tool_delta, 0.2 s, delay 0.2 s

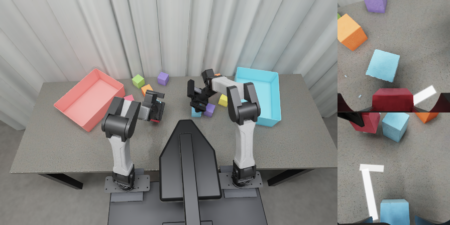R 138 972 604, -55 84 6, 8 -3 100, 73. L -100 994 552, 18 79 59, 96 1 -30, 46. Camera 1062, -2 87 50, 100 2 0

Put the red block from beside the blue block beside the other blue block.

R474501537502499501500 L462501519499488500485
